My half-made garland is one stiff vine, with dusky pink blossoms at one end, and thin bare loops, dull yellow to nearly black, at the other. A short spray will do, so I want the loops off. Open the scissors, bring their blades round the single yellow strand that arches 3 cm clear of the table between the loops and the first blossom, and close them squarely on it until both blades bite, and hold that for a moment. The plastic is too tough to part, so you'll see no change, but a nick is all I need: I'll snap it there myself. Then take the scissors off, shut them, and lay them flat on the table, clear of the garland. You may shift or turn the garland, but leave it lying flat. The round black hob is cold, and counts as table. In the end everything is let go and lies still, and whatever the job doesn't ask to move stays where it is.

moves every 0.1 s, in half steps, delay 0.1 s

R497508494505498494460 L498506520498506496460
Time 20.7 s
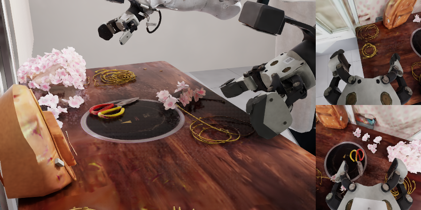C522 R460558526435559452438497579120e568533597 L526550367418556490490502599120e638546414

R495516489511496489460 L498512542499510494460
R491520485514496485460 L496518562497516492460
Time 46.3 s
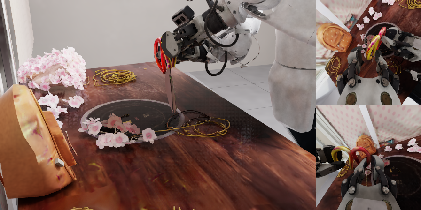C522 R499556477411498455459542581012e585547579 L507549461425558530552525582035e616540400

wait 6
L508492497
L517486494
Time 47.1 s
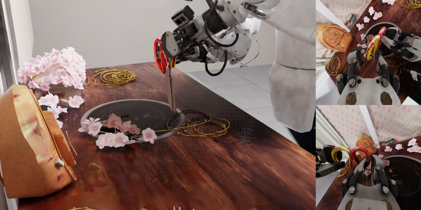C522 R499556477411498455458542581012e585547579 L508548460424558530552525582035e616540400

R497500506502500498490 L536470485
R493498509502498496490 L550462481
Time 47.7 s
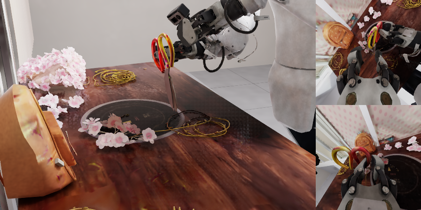C522 R496556481413508452460542581012e582544584 L519538456425559530552525582035e621538395

R472496537512496483490 L513482495
R465502549515492473490 L504498498
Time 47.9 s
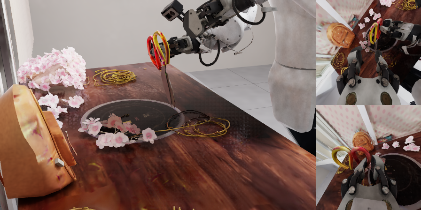C522 R494557484414517451461542582012e579542588 L520535455424558530552525582035e622537394

R456494558516492475490 Le499490486
R456498558519494474490e466462543 Le498488484
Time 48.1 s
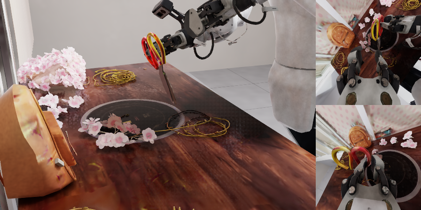C522 R490557489419528449463541583012e575538593 L520536455424559529551525582035e622537393

R456504558521494474490e464464535
R454504556518492476490
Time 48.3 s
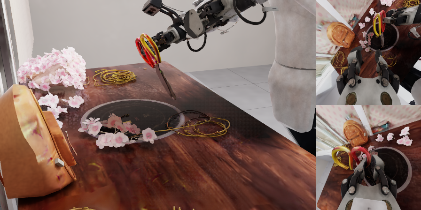C522 R487559495424541449464539585012e571534597 L520536455424559529551525582035e621536392

R456512556518492476490
R456516558520494476490
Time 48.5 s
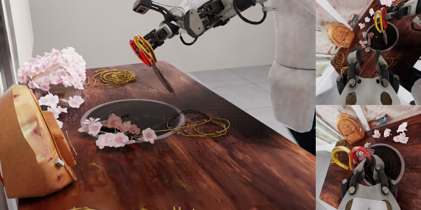C522 R483560500431551450465537586012e567530600 L520535455424558530551525582035e621536392

R458522558523494474490
R458524556522494476490 Le498488484
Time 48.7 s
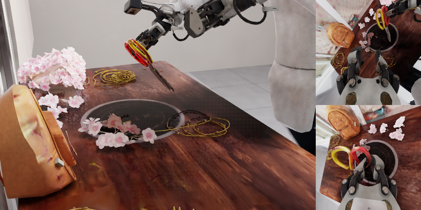C522 R479564506440565453466533588012e560524603 L520536455425558530552525582035e621535392

R460528556522494476490 Le496486481
R464532557523492474490
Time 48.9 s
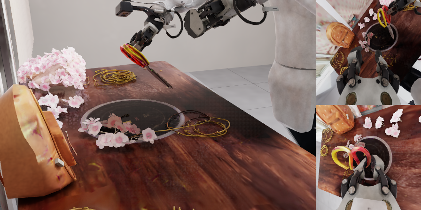C522 R477567510446572456466530589012e557522603 L520536455424558530552525582035e621535391

R468538555523492474490
R468540557522494476490e461490488
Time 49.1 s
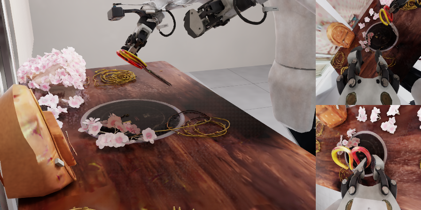C522 R474572517458582462466525591012e551519602 L520535455424558530552525582035e621534391

R472544556522494476490
R475546554522494476490
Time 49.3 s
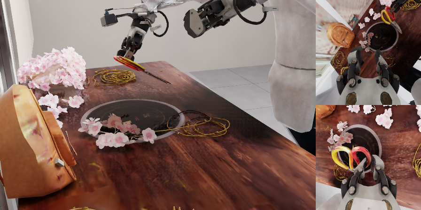C522 R472576522464587466465521591012e548519601 L520535455424558530552525582035e621534390

R483528532514498485490 Le497488486
R485528533513498487490 Le497488486
